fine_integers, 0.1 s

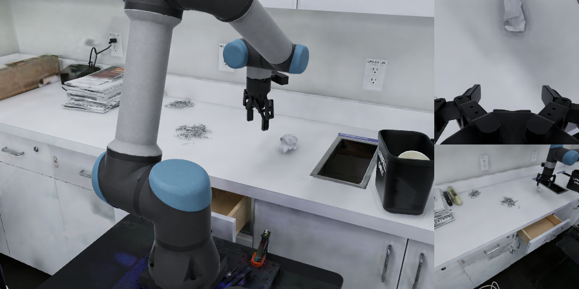R 576 47 117, 1 0 -100, -63 -78 0, 85. Camera -629 -366 614, 83 38 -41, 42 -91 0
57563,4721,11659,-29595,10503,-167,8466

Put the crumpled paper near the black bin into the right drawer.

63525,-414,10784,-30159,8902,13,8481
